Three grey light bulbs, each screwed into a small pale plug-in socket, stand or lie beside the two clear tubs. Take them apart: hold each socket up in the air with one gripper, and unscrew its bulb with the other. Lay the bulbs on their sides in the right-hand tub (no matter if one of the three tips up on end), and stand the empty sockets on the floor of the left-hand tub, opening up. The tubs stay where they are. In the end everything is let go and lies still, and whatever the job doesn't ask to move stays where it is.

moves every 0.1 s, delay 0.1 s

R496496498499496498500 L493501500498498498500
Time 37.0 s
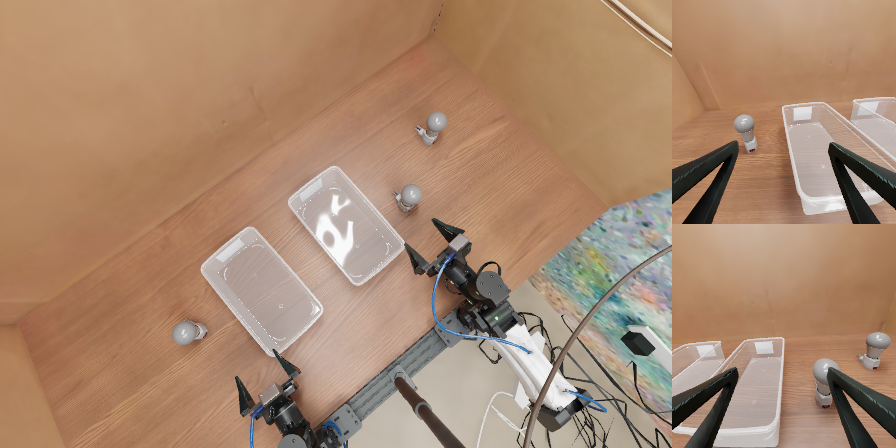C577 R550707296434501575575509565094 L454711220440508580580509559094

R493492495498493496500 L486503500497497497500
R486483491497486493500 L473506500494494494500
R481467488499481492500 L465505500494493492500
R483466489502483495500 L475501502495496494500
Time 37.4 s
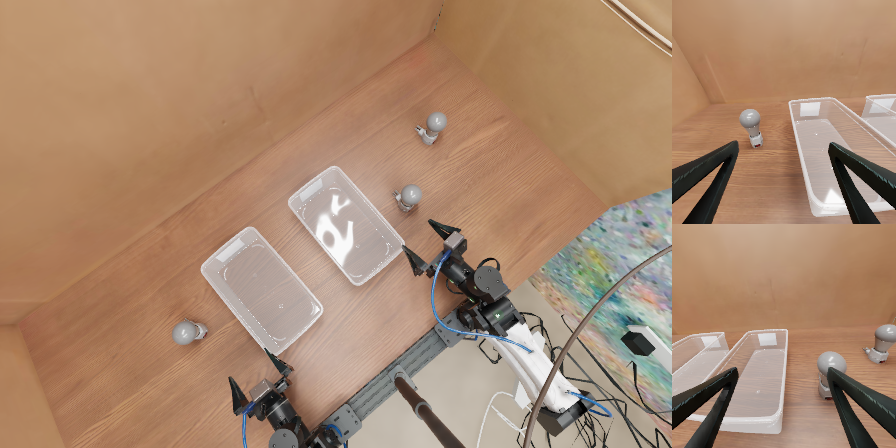C577 R548708295429512569570509571094 L446716219435518574576507565094

R481469488502481495500 L474496504497498496500
R481471489501480494500 L469492506499498497500
R483470491502482494500 L468494505498498497500
R483470491503481495500 L468499507498499497500
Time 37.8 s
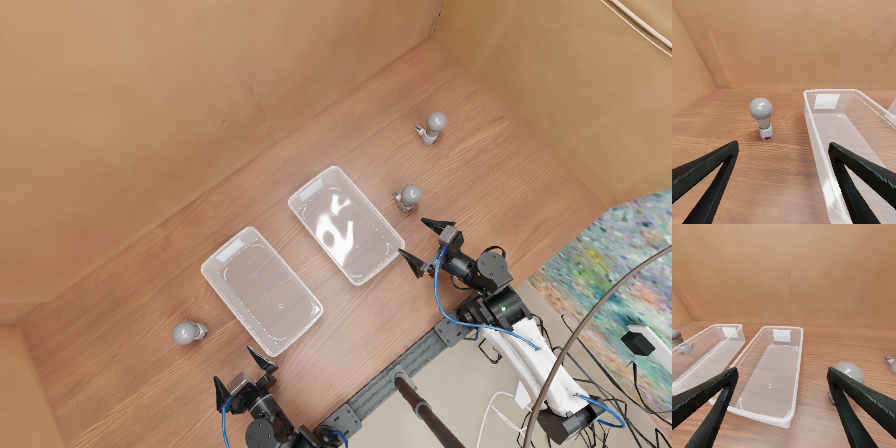C577 R543703293420521556558508581094 L436720219433529569572504569094

R483472492503480495500 L465500508499499498500
R483472494502480496500 L462499509499498498500
R485474494503482497500 L467504509499499498500
R488476495504485499500 L471500509501499500500
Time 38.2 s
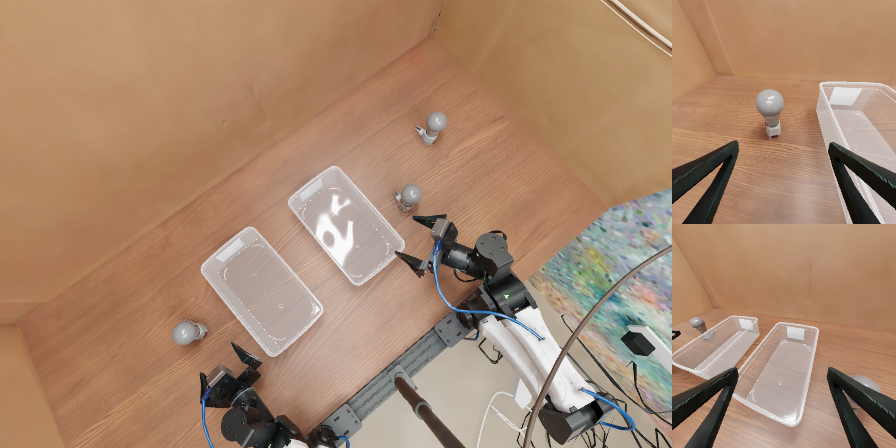C577 R538699291413529541545508589094 L425725221433535565570502571094

R490478496505488500500 L475499509
R492480497504490500500 L479498507501500501500
R494481498504492500500 L482496506501500501500
R495481500504493501500 L483494506
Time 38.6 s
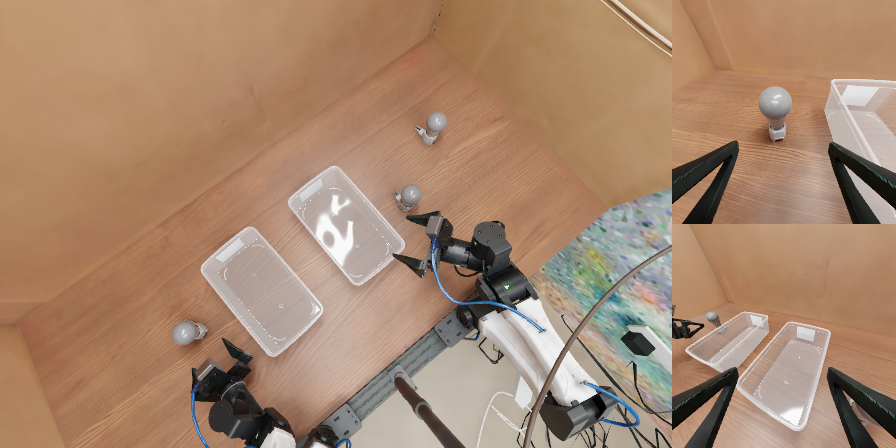C577 R536697290411531532536508593094 L420729223433538564569500572094

R495482500505494501500 L484493506502499502500
R496483500504495501500 L487492505
R497484500504496501500 L487492504
R497483501504496501500 L486492505502499503500
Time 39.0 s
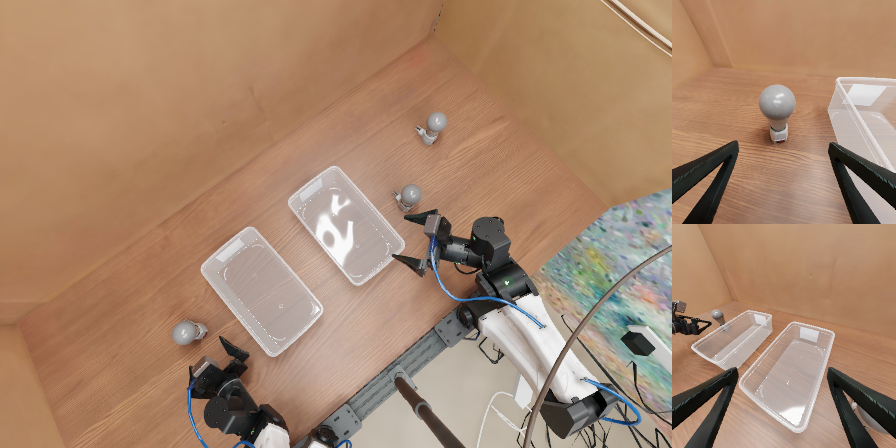C577 R535697290410531529533508594094 L418730224433538564569500572094

R497484501504497501500 L485494505
R498484501504497502500 L487493503
R498485501504498502500 L488491502502499502500
R498485501504498502500 L490489502502499502500
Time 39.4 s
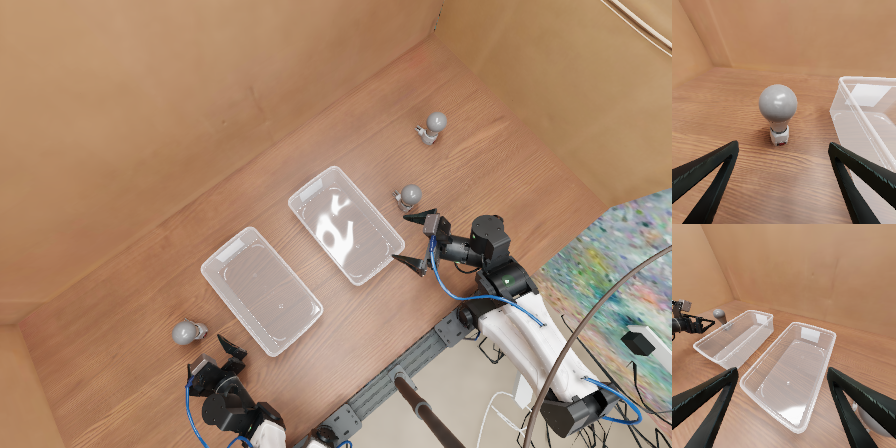C577 R535696290409531528532507595094 L417731224433539564569500572094

R499488501503498501500 L490489502502499502500
R499493501 L492490502
R500497500 L492491502
L494493501
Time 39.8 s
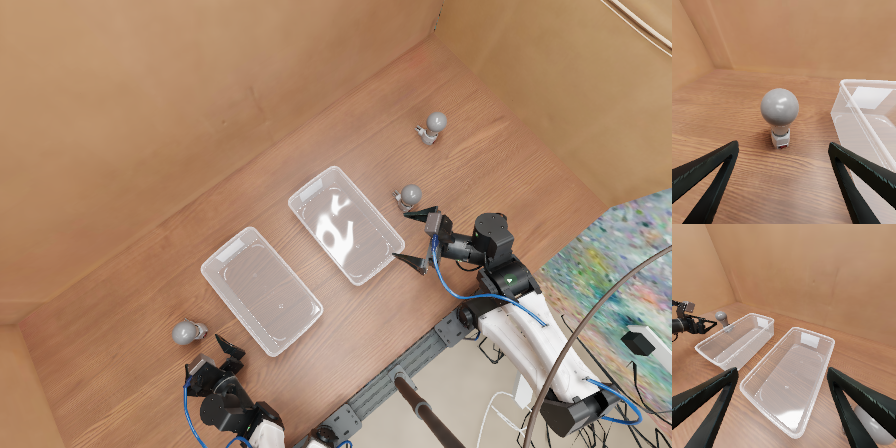C577 R534693290408530527530505595094 L415729225432537564569501573094

L496496500
L498499500
hold
hold
